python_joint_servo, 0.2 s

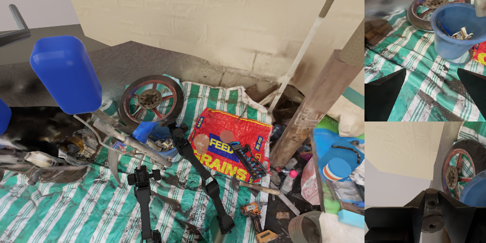R joints 26 128 132 -6 18 80, 618 16 388, 99 13 -4, -2 -20 -98, 17. L joints 0 70 74 -45 0 0, 352 220 271, 76 1 -65, 1 -100 0, 86. Camera -207 93 1518, 58 -11 -81, -18 -98 0
right.servo_j([0.445, 2.241, 2.299, -0.103, 0.306, 1.392])
right.gripper.move(0.017)
left.servo_j([0.001, 1.221, 1.290, -0.779, -0.007, -0.008])
left.gripper.move(0.086)

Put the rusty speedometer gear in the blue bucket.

right.servo_j([0.447, 2.307, 2.336, -0.114, 0.254, 1.191])
right.gripper.move(0.000)
